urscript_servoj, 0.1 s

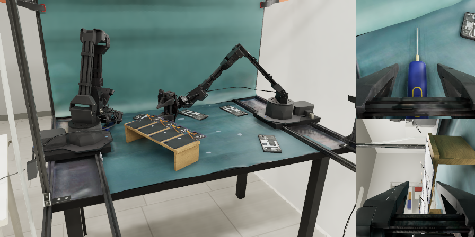R joints -22 46 2 -56 -64 122, 75 147 103, -44 90 0, 2 1 -100, 39. L joints 55 21 83 -8 -74 -1, 241 336 33, 79 -37 -48, -43 -90 -1, 54. Camera -1128 477 553, 88 -31 -36, -33 -94 1
servoj([-0.3926, 0.8095, 0.0402, -0.9738, -1.1140, 2.1368]) # right
rq_move(91) # right
servoj([0.9663, 0.3645, 1.4418, -0.1446, -1.2984, -0.0155]) # left
rq_move(28) # left

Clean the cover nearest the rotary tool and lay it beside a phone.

servoj([-0.3745, 0.8442, 0.0048, -0.9712, -1.0975, 2.1613]) # right
rq_move(93) # right
servoj([0.9668, 0.4089, 1.4291, -0.1453, -1.3370, -0.0220]) # left
rq_move(32) # left
